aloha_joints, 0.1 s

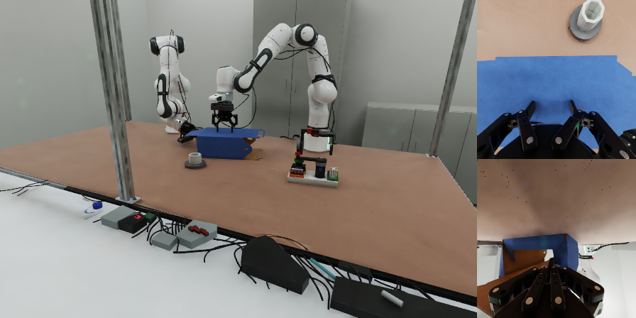R joints 30 23 8 -153 133 111 1, 264 -91 68, 8 96 -28, -100 8 0, 0. L joints -61 12 3 -126 0 138 -75, 306 65 128, 1 0 -100, 31 -95 1, 81. Camera 1665 804 487, -85 -41 -32, -43 90 0
[-1.065, 0.217, 0.055, -2.202, 0.008, 2.415, -1.311, 0.91, 0.531, 0.400, 0.138, -2.664, 2.316, 1.933, 0.022, 0.01]

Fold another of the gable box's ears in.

[-1.059, 0.234, 0.054, -2.196, 0.005, 2.416, -1.286, 0.90, 0.529, 0.401, 0.134, -2.666, 2.303, 1.936, 0.022, 0.00]
